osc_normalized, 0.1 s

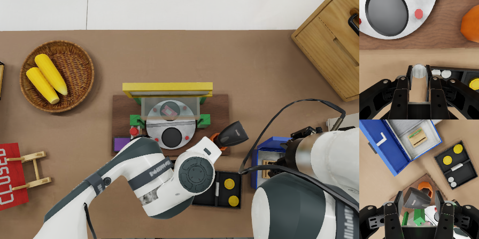R 466 -224 303, 0 0 -100, -80 60 0, 52. L 438 -7 72, 0 2 -100, -2 -100 -2, 25. Camera 484 11 870, 13 1 -99, -1 -100 -1

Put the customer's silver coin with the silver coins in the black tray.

[0.000, 0.000, 0.000, 0.000, 0.000, 0.000, -0.20, -0.078, -0.040, -0.007, 0.002, 0.000, -0.013, 1.00]
